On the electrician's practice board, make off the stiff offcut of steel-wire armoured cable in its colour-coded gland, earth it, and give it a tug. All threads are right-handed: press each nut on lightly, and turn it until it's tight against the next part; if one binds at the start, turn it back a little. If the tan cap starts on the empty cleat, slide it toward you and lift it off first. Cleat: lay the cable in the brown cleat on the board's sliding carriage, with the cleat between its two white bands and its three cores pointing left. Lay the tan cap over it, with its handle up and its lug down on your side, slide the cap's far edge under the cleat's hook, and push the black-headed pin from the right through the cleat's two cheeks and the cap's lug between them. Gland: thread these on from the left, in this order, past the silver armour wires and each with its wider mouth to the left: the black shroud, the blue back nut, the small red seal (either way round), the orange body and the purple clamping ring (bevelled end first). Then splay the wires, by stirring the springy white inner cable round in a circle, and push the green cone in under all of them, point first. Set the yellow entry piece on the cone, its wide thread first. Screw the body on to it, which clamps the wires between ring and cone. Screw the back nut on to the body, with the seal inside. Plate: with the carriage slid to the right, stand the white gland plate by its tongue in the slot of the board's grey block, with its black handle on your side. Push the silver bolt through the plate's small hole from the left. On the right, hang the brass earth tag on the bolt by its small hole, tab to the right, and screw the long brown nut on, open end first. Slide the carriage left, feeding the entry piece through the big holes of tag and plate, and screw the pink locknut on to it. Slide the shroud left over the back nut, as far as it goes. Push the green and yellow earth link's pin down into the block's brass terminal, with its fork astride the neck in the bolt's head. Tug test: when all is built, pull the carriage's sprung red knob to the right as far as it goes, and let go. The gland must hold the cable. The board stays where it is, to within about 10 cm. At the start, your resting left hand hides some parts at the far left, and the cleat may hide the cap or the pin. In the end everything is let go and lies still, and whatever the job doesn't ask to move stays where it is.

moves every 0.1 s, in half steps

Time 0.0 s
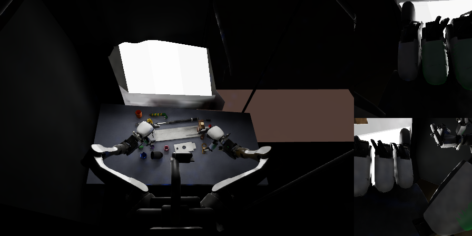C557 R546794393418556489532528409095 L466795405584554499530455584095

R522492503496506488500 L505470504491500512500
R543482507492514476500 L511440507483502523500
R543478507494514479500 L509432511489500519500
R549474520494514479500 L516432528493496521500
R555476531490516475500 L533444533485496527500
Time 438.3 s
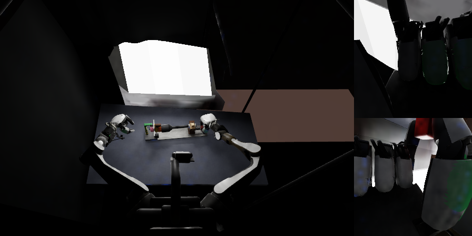C557 R547812429440580502512511401022 L427790416594531515486496599036

R519498505
R519498505
R518498504
R514498505
R510500503
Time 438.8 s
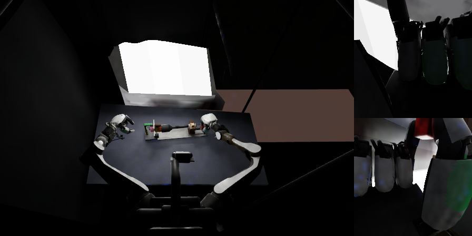C557 R549812429440580502511510401022 L427790416594531515486496599036

R507500502
R507500502
R504500502
hold
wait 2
R506500501
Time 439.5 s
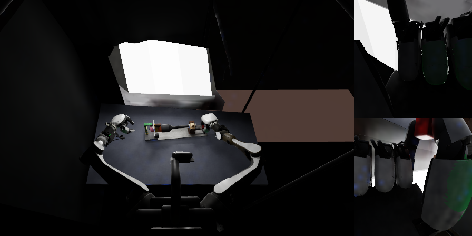C557 R549812429441580502511510401022 L427790416594531515486496599036

R510500503
R512500503
R515500503
R515500503
R514500505
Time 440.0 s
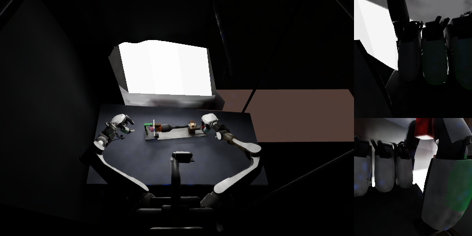C557 R549812429440580501511510401022 L427790416594531515486496599036

R514500505
R514500505
R514500505
R515500503
R514500505
R512500503
R512500503
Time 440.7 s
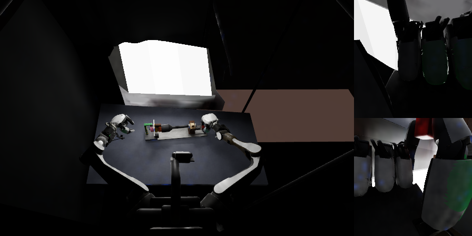C557 R549812429439580501512510401022 L427790416594531515486496599036

R512500503
R512500503
R512500503
R511500504
R511500504
R512500503
R511498504
R511500504
R502500503
R493498501
R489500499
R482502496
R479502496
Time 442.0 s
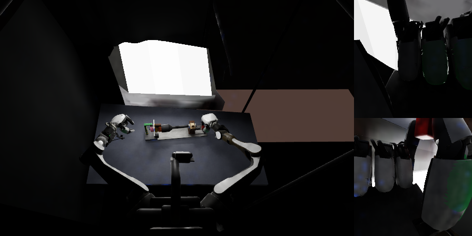C557 R549812429441581502510510401022 L427790416594531515486496599036

R475502494
R469500493
R465502494
R465502494500498503529
R468502495500496503529
